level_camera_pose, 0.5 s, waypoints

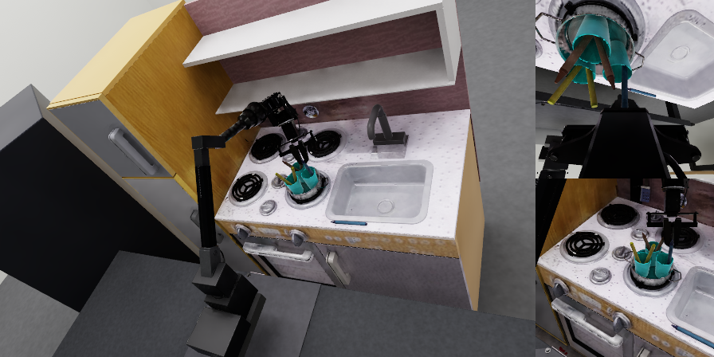R -210 630 711, 8 80 -59, 100 -3 9, 7. Camera 749, -31 64 70, 90 44 0
R447658428508580441600497509007

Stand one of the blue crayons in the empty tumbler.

R447662429509580441599497511000
